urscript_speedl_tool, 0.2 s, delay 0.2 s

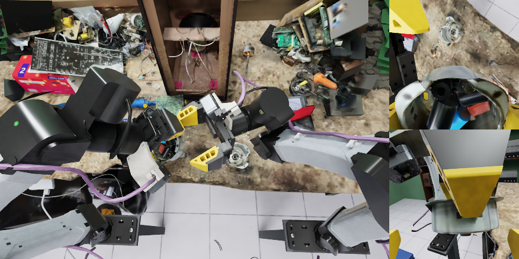R -49 457 179, -92 -8 -38, -38 11 92, 93. L -93 450 171, 52 83 19, -73 55 -41, 75. Camera 726, -6 91 41, 100 7 0

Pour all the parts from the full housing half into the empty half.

speedl(in_tool([-0.001, -0.002, 0.001, 0.00, 0.01, 0.01]), a=5) # right
rq_move(0) # right
speedl(in_tool([0.001, -0.002, -0.002, 0.02, 0.02, 0.02]), a=5) # left
rq_move(160) # left
